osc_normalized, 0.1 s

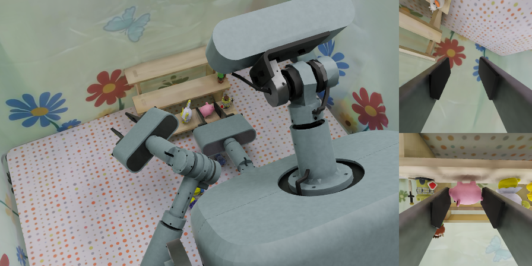R 555 -77 83, 93 -2 -36, 2 100 -1, 51. L 519 176 198, 79 27 -55, -45 87 -22, 47. Camera -35 187 1004, 48 -20 -85, -37 -93 0

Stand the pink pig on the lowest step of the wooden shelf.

[0.000, 0.000, 0.000, 0.000, 0.000, 0.000, 0.10, 0.000, 0.000, 0.000, 0.000, 0.000, 0.000, -0.05]
